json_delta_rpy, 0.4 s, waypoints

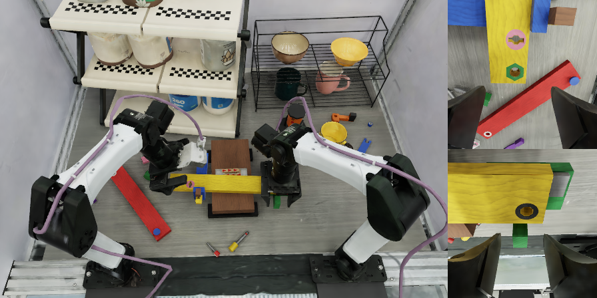R 171 -128 91, 0 -1 -100, -5 -100 1, 52. L 230 170 131, -5 -40 -92, -100 1 6, 81. Camera -193 21 953, 53 0 -85, -2 -100 -1

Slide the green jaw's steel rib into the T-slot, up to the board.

{"right": {"position": {"x": 0.0, "y": 0.0, "z": -0.1}, "grip": 0.51}, "left": {"position": {"x": 9.7, "y": -13.1, "z": -2.4}, "rotation": {"roll": -4.1, "pitch": -3.3, "yaw": -2.4}}}
